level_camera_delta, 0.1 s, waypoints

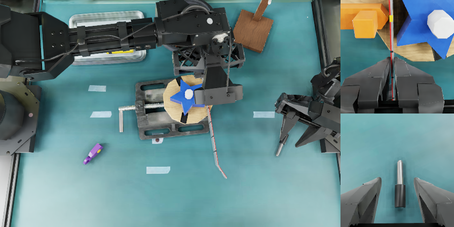R 289 628 79, -31 71 -63, -90 0 43, 35. L 69 581 237, 0 100 0, -99 0 -11, 3. Camera 674, -2 97 23, 100 2 0

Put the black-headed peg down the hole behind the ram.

R508514520500502500499 L500500500500500501497
